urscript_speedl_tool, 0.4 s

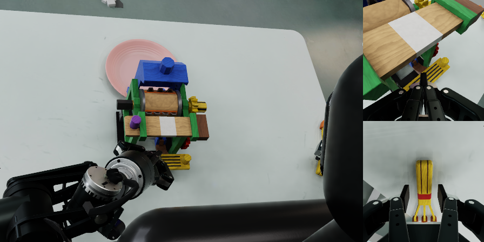R 623 830 394, 11 95 31, -93 -1 37, 44. L 150 734 313, 47 67 57, 82 -9 -57, 0. Camera 857, 23 85 47, 96 -27 0

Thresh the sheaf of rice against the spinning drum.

speedl(in_tool([0.000, 0.000, 0.025, 0.00, 0.00, 0.00]), a=5) # right
rq_move(126) # right
speedl(in_tool([0.000, 0.000, 0.000, 0.00, 0.00, 0.00]), a=5) # left
rq_move(255) # left
